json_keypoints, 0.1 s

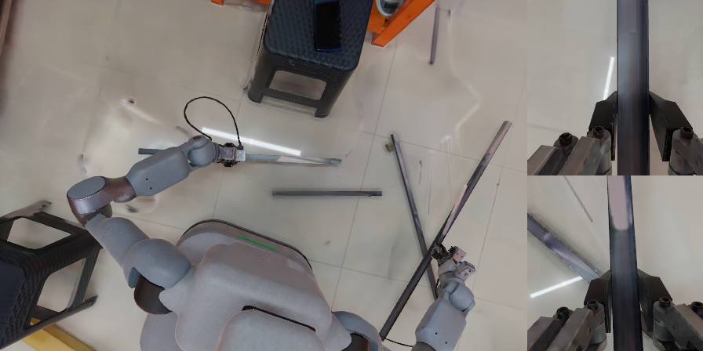R 269 -709 103, 49 -10 -87, -20 -98 0, 21. L 323 178 85, 12 -39 -91, -95 -30 0, 24. Camera 293 111 1443, -1 -4 -100, 35 -94 3
{"right": {"points": [211.0, -697.2, 207.6, 273.2, -688.6, 103.3, 265.2, -728.9, 103.3]}, "left": {"points": [308.3, 224.7, 195.0, 301.9, 171.6, 85.4, 344.0, 184.8, 85.4]}}

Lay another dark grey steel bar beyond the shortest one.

{"right": {"points": [211.0, -697.2, 207.6, 271.3, -698.9, 103.3, 267.3, -718.6, 103.3]}, "left": {"points": [309.3, 165.0, 196.4, 312.6, 114.4, 87.2, 332.0, 119.3, 87.3]}}
